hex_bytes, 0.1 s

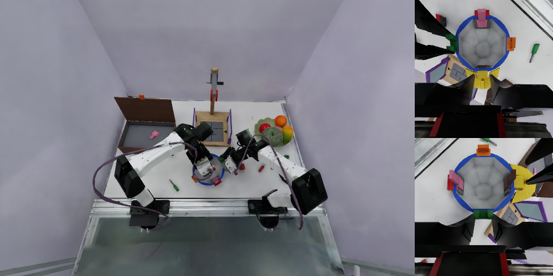R 101 849 351, -74 66 -11, -55 -50 67, 44. L -23 791 343, 30 95 -11, -83 20 -52, 42. Camera 973, 1 87 50, 100 -2 0

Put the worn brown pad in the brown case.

800800800800800800FFF7F980884C8008008008AC
